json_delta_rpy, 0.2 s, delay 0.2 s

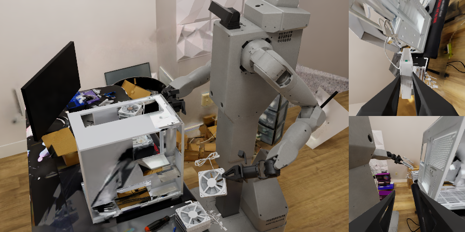R 290 -120 253, 0 100 0, 100 0 0, 54. L 256 369 215, 82 -46 -35, -51 -31 -80, 25. Camera 883 1440 1378, -28 -78 -56, -94 34 0

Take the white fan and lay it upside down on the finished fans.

{"right": {"grip": 0.62}, "left": {"position": {"x": 2.4, "y": 0.9, "z": -4.8}, "rotation": {"roll": 1.3, "pitch": -0.8, "yaw": 1.3}, "grip": 0.00}}
